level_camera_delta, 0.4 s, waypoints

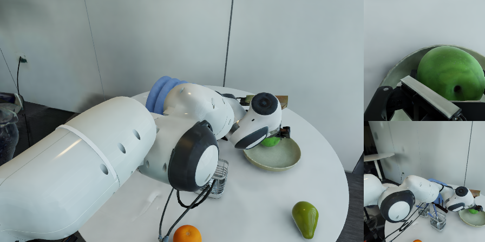R 335 668 794, 33 78 54, 93 -17 -33, 82. Camera 710, 0 60 80, 100 0 0

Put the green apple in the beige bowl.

R479449456498500500505
